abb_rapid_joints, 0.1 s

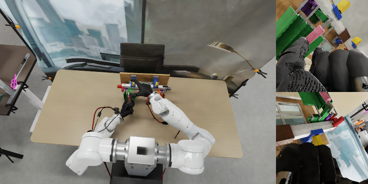R joints -61 -57 39 -112 -27 25 9, 454 68 269, -1 84 -54, -100 -4 -4, 92, tips -72 -87 202, -64 -212 199, -21 -125 110, -6 -125 109, 8 -117 98. L joints 100 -61 -65 -96 -158 21 11, 446 104 131, 99 12 1, 12 -99 4, 20, tips -11 129 204, -2 155 196, -19 123 108, -9 124 94, 8 116 92. Camera -135 20 1262, 50 2 -86, 7 -100 2
T_ROB_R: MoveAbsJ [-61.2,-57.0,39.3,-112.3,-26.8,24.6,9.5], vmax, fine, tool0;
T_ROB_R: g_MoveTo 92.4;
T_ROB_R: Set_thumb [-72.5,-86.6,201.9];
T_ROB_R: Set_index [-63.6,-212.3,198.7];
T_ROB_R: Set_middle [-20.9,-124.8,110.4];
T_ROB_R: Set_ring [-5.8,-125.0,109.4];
T_ROB_R: Set_little [8.2,-117.3,98.3];
T_ROB_L: MoveAbsJ [100.5,-61.5,-65.5,-95.6,-157.7,21.2,11.0], vmax, fine, tool0;
T_ROB_L: g_MoveTo 20.4;
T_ROB_L: Set_thumb [-11.5,129.3,203.7];
T_ROB_L: Set_index [-2.1,155.3,195.6];
T_ROB_L: Set_middle [-19.2,123.0,108.1];
T_ROB_L: Set_ring [-9.0,124.0,93.5];
T_ROB_L: Set_little [7.6,115.6,92.4];

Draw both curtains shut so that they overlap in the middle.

T_ROB_R: MoveAbsJ [-68.7,-49.0,42.7,-116.5,-28.4,20.1,-0.2], vmax, fine, tool0;
T_ROB_R: g_MoveTo 76.5;
T_ROB_R: Set_thumb [-58.8,-97.2,207.0];
T_ROB_R: Set_index [-49.4,-200.9,203.1];
T_ROB_R: Set_ring [-5.8,-125.0,109.3];
T_ROB_R: Set_little [8.1,-117.4,98.1];
T_ROB_L: MoveAbsJ [104.5,-55.8,-65.9,-103.5,-155.0,15.8,14.7], vmax, fine, tool0;
T_ROB_L: g_MoveTo 22.6;
T_ROB_L: Set_thumb [-11.0,129.8,203.5];
T_ROB_L: Set_index [-1.9,154.7,195.3];
T_ROB_L: Set_little [7.5,115.7,92.4];
